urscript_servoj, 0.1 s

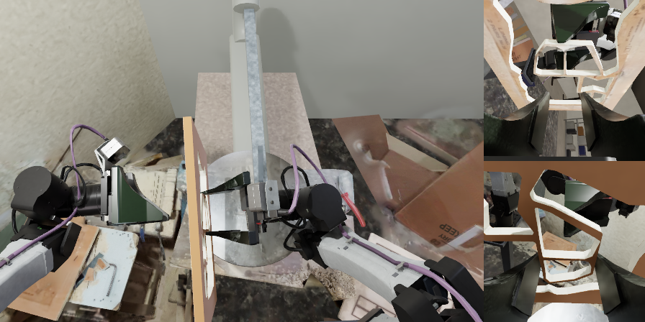R joints 31 88 35 73 -64 3, 228 4 623, -10 98 15, 96 6 26, 68. L joints -11 79 35 46 76 -77, 230 92 624, 5 -100 0, -24 -1 97, 41. Camera 51 -49 1184, 45 -2 -89, -4 -100 1
servoj([0.5386, 1.5385, 0.6160, 1.2693, -1.1125, 0.0491]) # right
rq_move(56) # right
servoj([-0.1880, 1.3812, 0.6031, 0.7957, 1.3351, -1.3496]) # left
rq_move(135) # left

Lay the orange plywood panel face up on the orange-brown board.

servoj([0.5391, 1.5398, 0.6152, 1.2583, -1.1091, 0.0457]) # right
rq_move(177) # right
servoj([-0.2063, 1.3836, 0.6067, 0.7920, 1.3078, -1.3432]) # left
rq_move(137) # left
